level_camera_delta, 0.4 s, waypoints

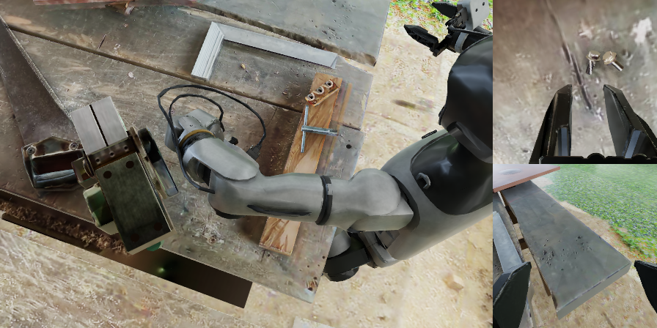R 355 684 563, -63 29 72, 75 2 66, 82. L -48 801 277, 14 98 -10, -58 0 -82, 24. Camera 828, 0 94 34, 100 0 0

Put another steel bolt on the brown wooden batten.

R500500500 L505512492500499501501
